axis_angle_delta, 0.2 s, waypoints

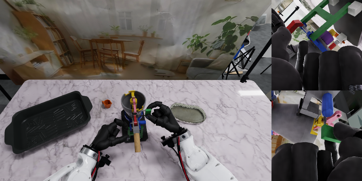R 423 -61 232, -9 87 48, -99 -10 -1, 8, tips -10 -139 182, 3 -155 187, -24 -135 99, -2 -129 88, 10 -129 84. L 384 23 138, 12 -99 0, 98 12 -13, 23, tips -13 139 197, -1 165 187, -23 135 90, -9 132 79, 7 126 76. Camera 96 -11 705, 68 0 -73, 0 -100 1

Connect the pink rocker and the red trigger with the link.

right position: 0.0 0.0 0.0; rotation: -0.71 0.40 0.59 0.1; gripper: 0.0; thumb: 0.0 0.0 0.0; index: 0.0 0.0 0.0; ring: 0.0 0.0 0.0
left position: 0.0 -0.1 -0.2; rotation: 0.15 0.99 -0.07 0.2; gripper: 2.3; thumb: 0.0 0.0 0.0
